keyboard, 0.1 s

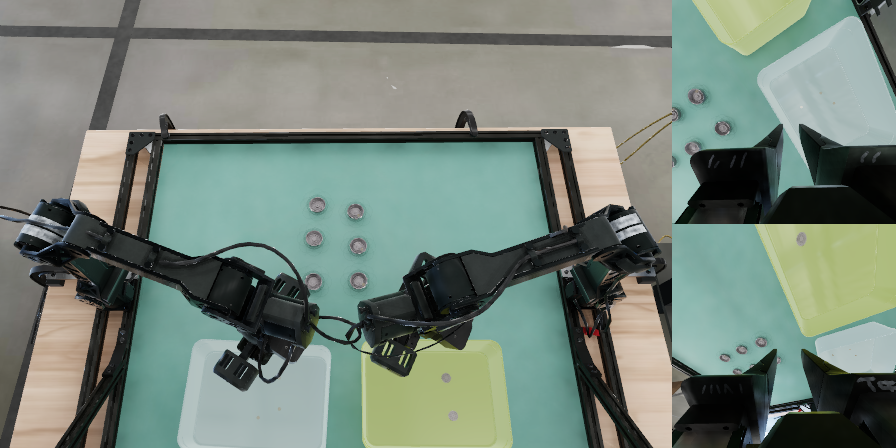R 91 851 216, -20 97 13, -44 3 -90, 28. L -115 882 180, 15 98 -11, -52 -1 -85, 18. Camera 1017, -1 91 41, 100 1 0

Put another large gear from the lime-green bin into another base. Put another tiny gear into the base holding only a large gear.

R> a2 f1 w2 L> d3 f1 w1 l1
